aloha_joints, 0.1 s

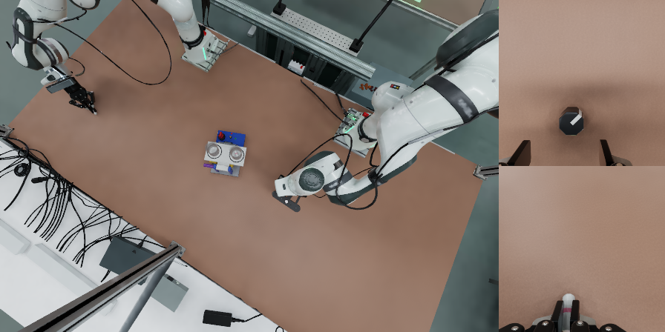R joints -38 51 -3 -85 54 115 -133, 612 -828 15, 36 61 -71, 86 -51 0, 11. L joints 0 8 -24 -139 4 144 -25, 443 325 97, 0 1 -100, -5 -100 -1, 64. Camera 594 201 971, -16 -10 -98, -51 86 -1
[-0.001, 0.139, -0.412, -2.420, 0.077, 2.518, -0.434, 0.72, -0.655, 0.883, -0.048, -1.491, 0.944, 2.003, -2.313, 0.13]

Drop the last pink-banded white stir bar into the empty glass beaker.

[-0.001, 0.139, -0.412, -2.420, 0.077, 2.518, -0.434, 0.72, -0.649, 0.831, -0.056, -1.518, 0.936, 1.984, -2.291, 0.00]
